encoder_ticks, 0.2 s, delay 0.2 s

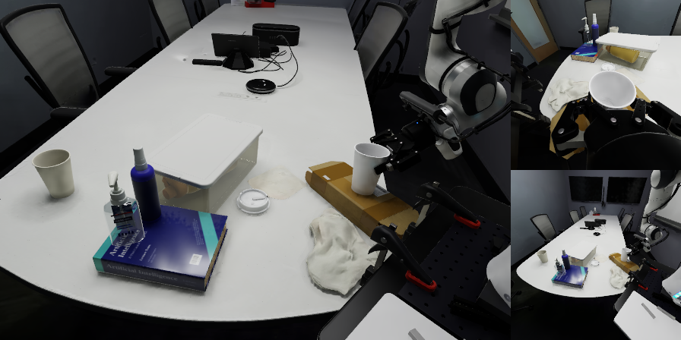R joints -19 47 -31 -125 79 96 12, 387 -183 137, 45 75 -49, 83 -55 -9, 81. Camera 79 543 610, 57 -59 -57, -70 -72 5
1828,2586,1692,627,2949,3144,2183,81

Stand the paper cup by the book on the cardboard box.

1806,2596,1707,632,2972,3122,2151,81
